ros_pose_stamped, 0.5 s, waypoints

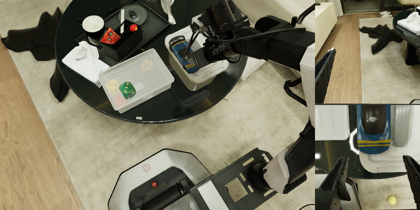R 413 -320 231, 48 0 -88, 0 -100 0, 65. L 123 328 265, 100 1 -2, 1 -100 -3, 101. Camera 162 -23 742, 32 -18 -93, -49 -87 0
right_pose: {position: {x: 0.4127, y: -0.3200, z: 0.2310}, orientation: {x: 0.968, y: -0.001, z: 0.250, w: 0.002}}
right_gripper: {position: 0.0646}
left_pose: {position: {x: 0.1226, y: 0.3283, z: 0.2650}, orientation: {x: -0.713, y: 0.006, z: -0.701, w: 0.013}}
left_gripper: {position: 0.1010}

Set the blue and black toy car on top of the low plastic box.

right_pose: {position: {x: 0.4179, y: -0.3208, z: 0.1663}, orientation: {x: 0.967, y: 0.003, z: 0.254, w: 0.001}}
right_gripper: {position: 0.0721}
